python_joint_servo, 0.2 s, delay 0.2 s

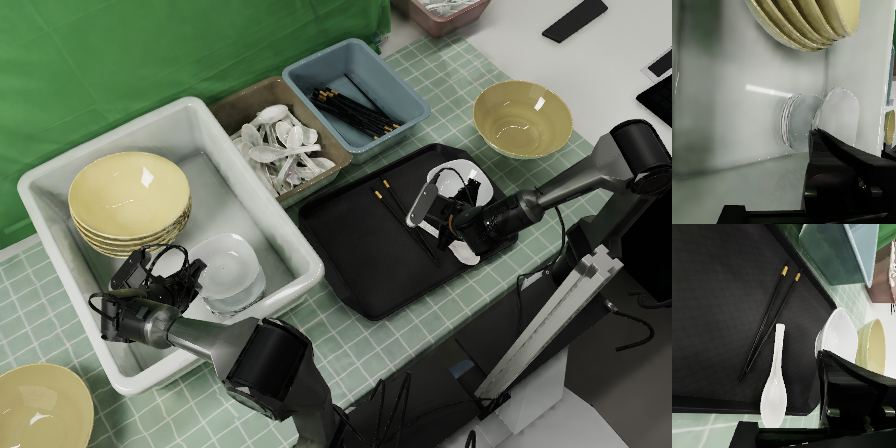R joints 65 89 -44 -47 64 62, 225 -153 97, 55 -35 -75, 33 -74 59, 3. L joints 31 94 -65 -41 66 36, 340 346 133, 38 -47 -80, 8 -84 53, 3. Camera -155 372 1073, 42 -28 -86, -56 -83 0
right.servo_j([1.136, 1.556, -0.771, -0.821, 1.122, 1.079])
right.gripper.move(0.003)
left.servo_j([0.547, 1.648, -1.135, -0.714, 1.152, 0.623])
left.gripper.move(0.003)

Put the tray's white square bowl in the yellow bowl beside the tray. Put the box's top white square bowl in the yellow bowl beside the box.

right.servo_j([0.925, 1.386, -0.787, -0.744, 1.112, 0.899])
right.gripper.move(0.000)
left.servo_j([0.674, 1.551, -1.153, -0.658, 1.159, 0.508])
left.gripper.move(0.000)
